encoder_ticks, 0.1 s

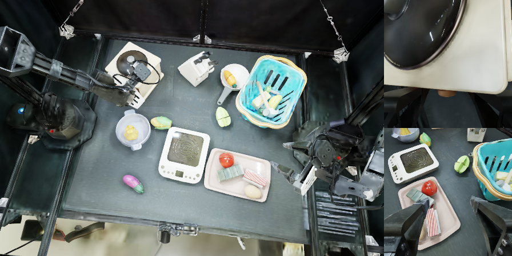R joints 74 -23 50 -55 91 124, -92 -258 192, 49 71 -50, 82 -57 -1, 61. L joints 6 -3 48 43 64 -77, 150 276 58, 60 25 -76, -38 -75 -54, 49. Camera -299 -10 877, 36 2 -93, 9 -100 2
2888,1785,2620,1421,3083,3461,61,2118,2014,2595,2537,2781,1174,49

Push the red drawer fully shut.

2888,1785,2620,1421,3083,3461,61,2119,2013,2590,2547,2780,1171,49
